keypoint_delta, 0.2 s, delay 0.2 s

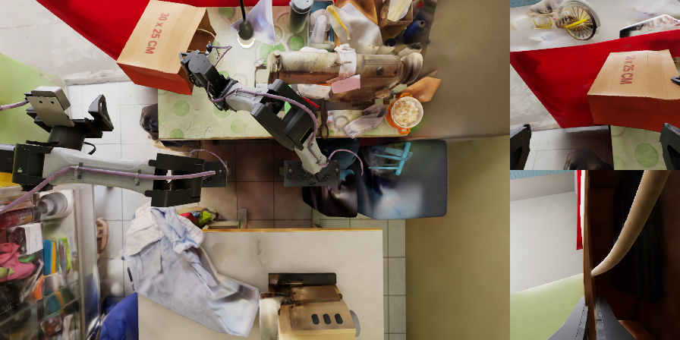R -239 693 372, -67 31 67, 12 94 -31, 4. L -419 500 165, -5 39 92, 99 12 0, 88. Camera 881, 0 100 -1, 100 0 0

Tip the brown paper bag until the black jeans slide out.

R484505505538458537526450543 L500500500504500500496499500
